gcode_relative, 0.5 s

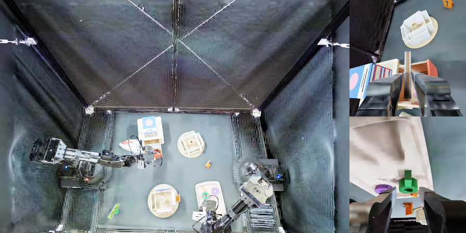R -182 -186 53, 63 -8 -77, 14 99 1, 30. L 104 123 175, 50 -59 -63, -84 -15 -52, 10. Camera -224 9 1256, 44 -1 -90, 1 -100 2

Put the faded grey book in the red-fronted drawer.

T1 G91 G1 X0.0 Y0.0 Z0.0 A0.0 B0.0 C0.0 S29.8
T2 G91 G1 X17.3 Y2.6 Z-28.3 A0.1 B-0.1 C0.1 S0.0
